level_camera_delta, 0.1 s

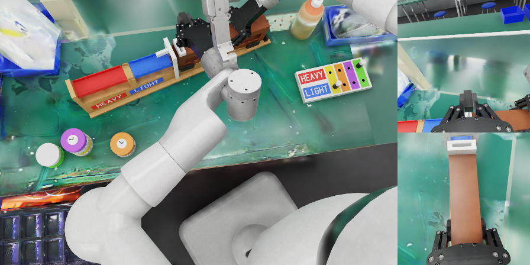R 72 860 468, -63 72 -30, -41 2 91, 47. L -30 703 416, -44 37 82, 90 15 41, 14. Camera 948, 0 97 22, 100 0 0

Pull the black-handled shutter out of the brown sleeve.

R500502500501500499516 L494499492494505502486
